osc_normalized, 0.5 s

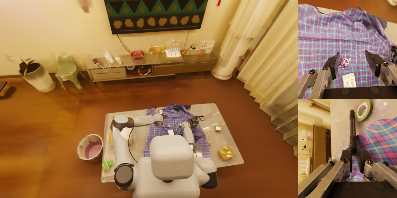R 678 -464 39, 64 -56 -53, -59 7 -80, 13. L 613 -97 189, 50 -34 -80, 3 -91 40, 50. Camera -117 70 1427, 62 0 -78, -4 -100 -3

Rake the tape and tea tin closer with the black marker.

[-0.351, -0.076, -0.026, -0.065, -0.019, -0.094, 1.00, 0.000, 0.000, 0.000, 0.000, 0.000, 0.000, 0.00]
